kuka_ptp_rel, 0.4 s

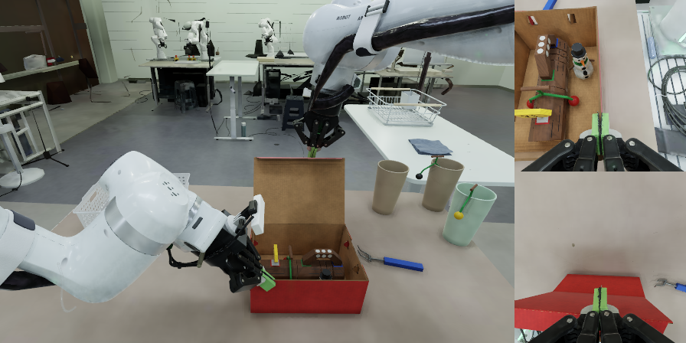R joints 15 11 10 -91 6 103 22, 561 -129 239, -1 14 -99, 3 -99 -14, 0. L joints -43 -12 -9 -149 -82 154 108, 290 -27 93, 2 -71 -71, -100 -3 0, 4. Camera -99 -21 540, 88 4 -47, 5 -100 1

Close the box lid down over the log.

R: PTP_REL {A1 0.66, A2 -6.27, A3 0.00, A4 -6.63, A5 1.05, A6 0.54, A7 0.51}
L: PTP_REL {A1 0.15, A2 -0.01, A3 -0.26, A4 0.08, A5 -0.17, A6 0.00, A7 -0.03}
L: GRIP(0.4)
